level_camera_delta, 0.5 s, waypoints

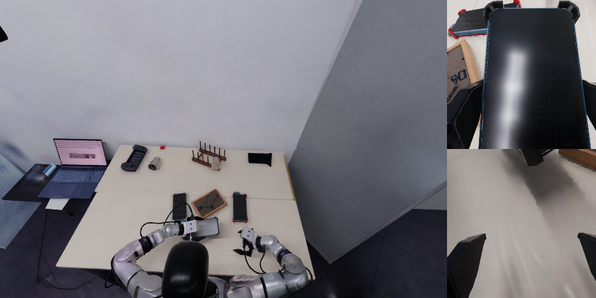R 88 956 335, -78 58 24, 31 2 95, 82. L -80 954 394, 83 50 26, 14 27 -95, 79. Camera 1036, 2 71 70, 100 -2 0

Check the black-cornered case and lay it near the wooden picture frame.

R500500500500500500501 L473432562554469461485
